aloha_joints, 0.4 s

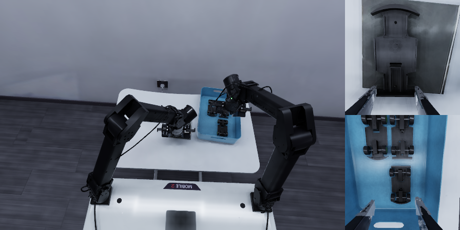R joints 17 103 74 -46 5 23, 372 -205 127, 23 0 -97, -11 -99 -2, 56. L joints -47 122 74 -30 -12 -45, 306 26 29, 25 0 -97, 0 -100 0, 49. Camera -169 36 938, 54 1 -84, 4 -100 1
[-0.820, 2.131, 1.287, -0.529, -0.215, -0.784, 0.56, 0.301, 1.806, 1.289, -0.796, 0.079, 0.393, 0.63]

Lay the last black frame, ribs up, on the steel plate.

[-0.817, 2.163, 1.292, -0.509, -0.220, -0.781, 0.45, 0.300, 1.797, 1.293, -0.783, 0.116, 0.393, 0.63]
